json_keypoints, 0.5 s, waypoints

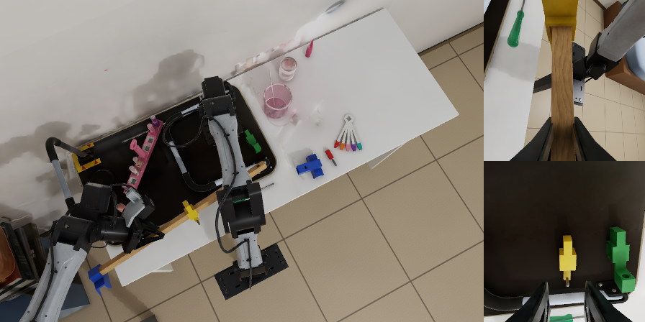R 379 -350 128, 7 -4 -100, -11 -99 4, 30. L 193 -77 210, -38 -70 -60, -79 -9 61, 16. Camera 15 -224 1249, 23 -12 -97, -45 -89 0
{"right": {"points": [370.5, -344.7, 247.3, 381.4, -325.0, 126.8, 375.8, -374.9, 128.5]}, "left": {"points": [238.9, 7.4, 282.2, 178.6, -78.3, 221.0, 206.9, -75.0, 199.0]}}

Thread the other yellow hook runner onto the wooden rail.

{"right": {"points": [388.4, -356.6, 209.6, 383.7, -331.8, 89.6, 378.0, -381.8, 90.0]}, "left": {"points": [238.8, 7.2, 282.0, 184.7, -77.8, 216.1, 200.4, -76.0, 203.9]}}
